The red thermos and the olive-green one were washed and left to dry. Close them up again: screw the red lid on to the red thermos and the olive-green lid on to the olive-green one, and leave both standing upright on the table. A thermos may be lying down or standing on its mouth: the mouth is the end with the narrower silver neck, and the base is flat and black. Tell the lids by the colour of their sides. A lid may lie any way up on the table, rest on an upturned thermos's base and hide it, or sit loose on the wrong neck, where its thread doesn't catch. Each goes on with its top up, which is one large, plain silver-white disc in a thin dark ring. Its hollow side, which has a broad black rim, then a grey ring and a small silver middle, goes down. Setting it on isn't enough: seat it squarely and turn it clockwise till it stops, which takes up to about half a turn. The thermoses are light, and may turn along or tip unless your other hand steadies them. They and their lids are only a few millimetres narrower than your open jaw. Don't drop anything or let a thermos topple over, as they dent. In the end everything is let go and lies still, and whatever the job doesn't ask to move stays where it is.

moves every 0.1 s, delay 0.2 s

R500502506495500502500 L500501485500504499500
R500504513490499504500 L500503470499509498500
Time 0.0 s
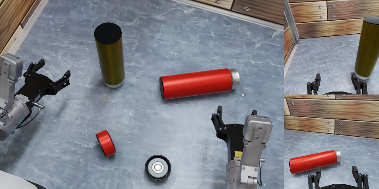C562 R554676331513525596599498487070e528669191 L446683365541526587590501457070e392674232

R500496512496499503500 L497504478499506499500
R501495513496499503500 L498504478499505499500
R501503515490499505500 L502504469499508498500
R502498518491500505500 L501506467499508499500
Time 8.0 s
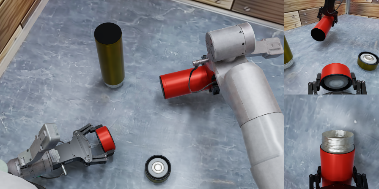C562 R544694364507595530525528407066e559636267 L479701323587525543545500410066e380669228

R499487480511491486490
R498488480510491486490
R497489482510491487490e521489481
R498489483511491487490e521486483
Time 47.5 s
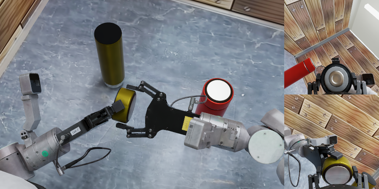C562 R490647319404502529524450583070e588609240 L493647321586465537485413453068e382672238

R500500500501500499460
R500500500500500500460
R500500500500500500460
hold
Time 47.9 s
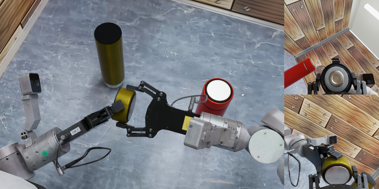C562 R490647319404502529524450583068e588608240 L492647321586465537485413453068e382672238

hold
hold
hold
L500500500500499500514
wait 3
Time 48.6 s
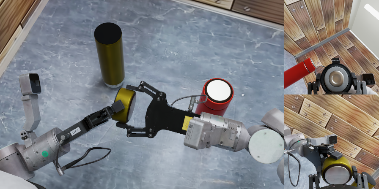C562 R490647319404503529524450583068e588608240 L492647321586465537486413453068e382672238

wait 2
R508499497500500499490 L492503496
R516499495500499498490 L484506493
R517500497501498492490 L475512493502500502500
R515501499501496487490 L469515494503499504500
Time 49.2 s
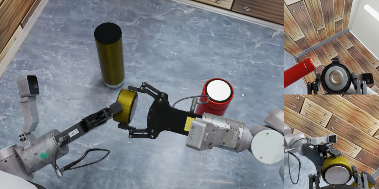C562 R492646318404503529523449583068e589608239 L491647320586465537485413452069e381671236

R509498500501497491490 L476513497502498504500
R508497501501498492490 L482514509504498505500
R509500500501497489490 L482516520507498507500
R510497501501496489490 L479520527508496508500
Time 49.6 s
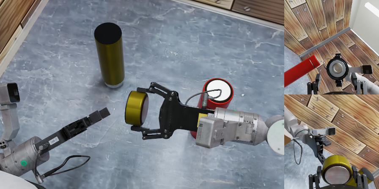C562 R496647317404516524512446584068e590604236 L481652318587467537489415449069e373666233

R507497501501497493490 L486514519506497506500
R507497503501498492490 L490515519505498506500
R507499501501497489490 L490519524507498507500
R508496502502496489490 L488522530508497507500
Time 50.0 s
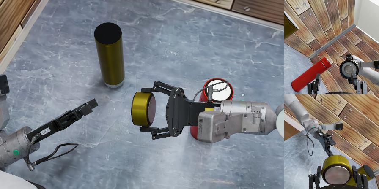C562 R500647317406528520501445584068e590600236 L475658326588471538499419441069e371666238

R505496502501497493490 L491515522505498505500
R505497503501498492490e499497502 L493516521505497506500
R507499502501496488490e499496503 L493521524508497508500
R507496502502496488490 L493522526508497507500
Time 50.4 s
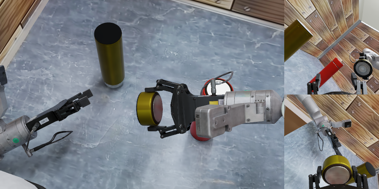C562 R502646317410541516490445583068e589597236 L471666335589476538508425434069e371667244

R507496503502496487490 L493523526508497508500
R508496502501494485490 L494526526509497510500
R505495503501496489490 L496518519507498507500
R506495504502496488490 L497517518507497507500
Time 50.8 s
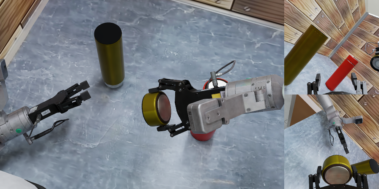C562 R506646317419557511474448581068e589594238 L469675345590482540519435426069e373669251

R509498502502494484490 L497522521509497510500
R508495504502493482490 L497523522510497510500
R507495504502493482490 L498521520510497510500e510504513
R506495504502493482490 L500519517510497510500
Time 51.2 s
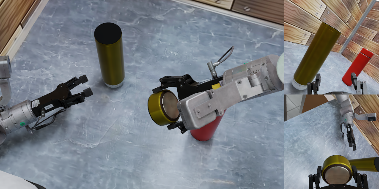C562 R510645317431572506458454578068e586589242 L467684353590488541530448420069e375669257

R506495503502494482490 L500515517510496509500
R506496503502494482490 L500515515509496510500
R506497503501493481490e481470515 L501514512509497510500
R503498502501496489490e484473509 L501508507505499505500
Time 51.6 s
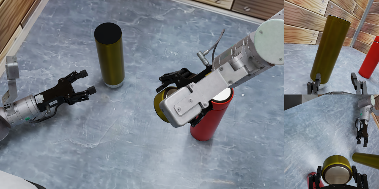C562 R513644318452588502440466573068e582582247 L467691360589495545541466415069e378670261

R503497502502496489490 L501507507504499505500
R506498501501495485490 L502509508506498507500
R502499501500496489490 L502506506505498505500
R503499502501496490490e480475505 L502505504504499505500
